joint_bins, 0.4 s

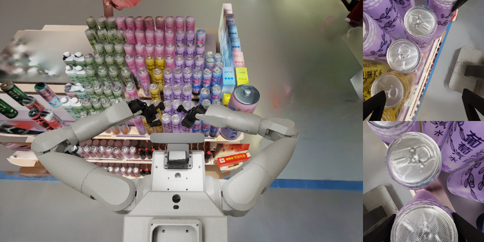R joints -79 -48 96 114 -89 -52 -12, 518 -20 226, 21 41 -89, 87 -49 -2, 61. L joints 87 66 -97 -120 60 51 27, 496 152 293, 16 -45 -88, -94 -34 1, 88. Camera -120 -24 1324, 50 2 -86, 2 -100 -2

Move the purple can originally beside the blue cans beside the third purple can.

125 129 132 115 142 131 147 57 124 135 134 128 120 127 137 255
